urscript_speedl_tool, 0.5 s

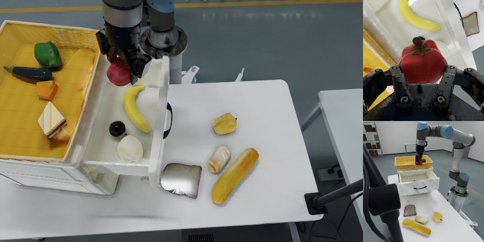R -146 524 414, -17 98 -7, 81 10 -58, 60. Camera 967, 0 88 47, 100 0 0

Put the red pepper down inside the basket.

speedl(in_tool([-0.157, -0.217, 0.025, 0.00, 0.00, 0.00]), a=5)
rq_move(197)
